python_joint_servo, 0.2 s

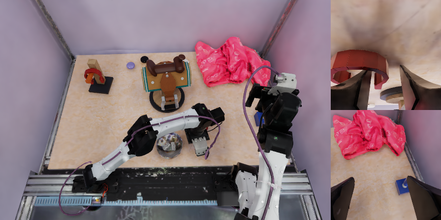R joints -19 39 50 -25 -7 -2, 266 -374 296, 95 -20 -25, -21 -98 0, 89. L joints -66 147 132 -76 -7 100, 253 -129 13, 9 5 -99, -24 97 3, 44. Camera -161 -26 951, 49 2 -87, 0 -100 -3
right.servo_j([-0.329, 0.673, 0.875, -0.436, -0.116, -0.028])
right.gripper.move(0.089)
left.servo_j([-1.147, 2.564, 2.308, -1.323, -0.115, 1.747])
left.gripper.move(0.044)

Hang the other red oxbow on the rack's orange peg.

right.gripper.move(0.090)
left.servo_j([-1.139, 2.544, 2.286, -1.296, -0.113, 1.764])
